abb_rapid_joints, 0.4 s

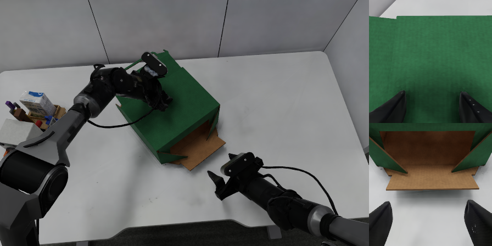R joints 37 79 -16 5 -22 -6, 252 -126 102, 66 47 -58, 58 -81 0, 68. L joints -21 122 -100 -25 43 45, 466 26 139, 34 -48 -81, -82 -58 0, 50. Camera 12 -15 845, 45 -2 -89, -5 -100 0
T_ROB_R: MoveAbsJ [36.6,79.2,-16.3,5.3,-21.5,-6.0], vmax, fine, tool0;
T_ROB_R: g_MoveTo 68.2;
T_ROB_L: MoveAbsJ [-21.3,121.6,-100.0,-25.4,43.3,44.7], vmax, fine, tool0;
T_ROB_L: g_MoveTo 49.7;

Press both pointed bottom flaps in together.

T_ROB_R: MoveAbsJ [34.2,89.7,-26.6,-1.0,-18.7,-1.7], vmax, fine, tool0;
T_ROB_R: g_MoveTo 98.5;
T_ROB_L: MoveAbsJ [-21.2,121.9,-99.6,-25.5,42.8,44.8], vmax, fine, tool0;
T_ROB_L: g_MoveTo 50.0;
